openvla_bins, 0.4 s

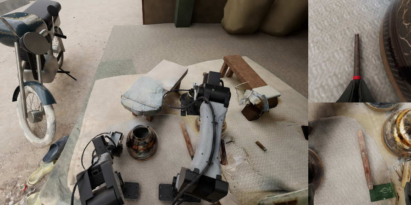R 186 43 624, 2 26 97, 100 4 -3, 98. L -216 259 830, 16 -3 99, 97 18 -16, 7. Camera 802, 1 -67 -74

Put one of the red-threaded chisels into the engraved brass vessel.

128 128 128 128 128 128 255 124 100 112 141 125 132 1
